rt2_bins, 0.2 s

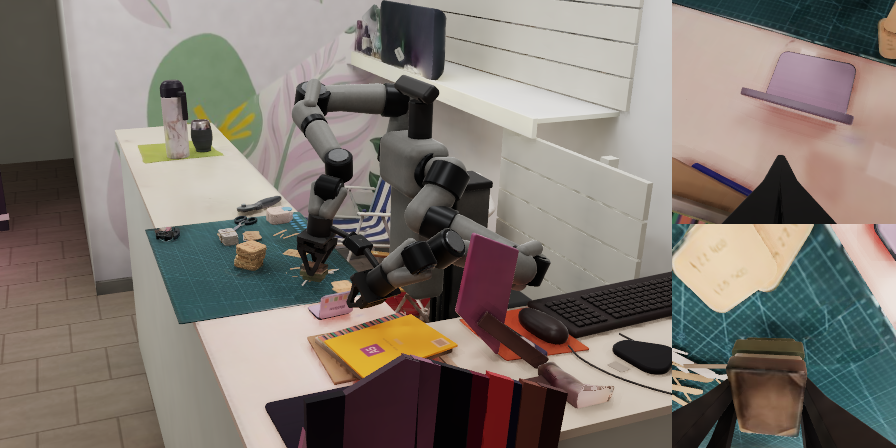R 314 146 51, 10 -9 -99, 68 74 0, 36. L 306 365 62, 38 -62 -68, -90 -42 -12, 0. Camera 819 1704 757, -32 -88 -34, -94 34 0

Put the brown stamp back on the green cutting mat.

0 128 134 117 128 128 128 172 128 128 128 128 128 128 255
